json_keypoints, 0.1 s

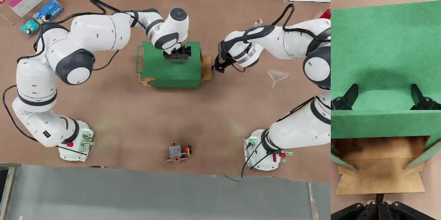R 432 -251 36, -1 46 -89, 100 2 0, 0. L 435 -25 126, 3 -4 -100, 0 100 -4, 91. Camera -145 23 1114, 26 0 -96, 5 -100 1
{"right": {"points": [432.9, -306.9, 142.5, 422.1, -251.3, 36.2, 442.1, -250.9, 36.3]}, "left": {"points": [432.4, -19.6, 245.4, 435.3, 30.4, 123.1, 435.7, -80.3, 128.0]}}

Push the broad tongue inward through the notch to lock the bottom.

{"right": {"points": [434.6, -321.9, 128.2, 420.9, -242.3, 38.9, 440.9, -241.5, 38.8]}, "left": {"points": [432.0, -6.9, 220.8, 431.1, 47.1, 100.2, 433.2, -63.7, 101.5]}}
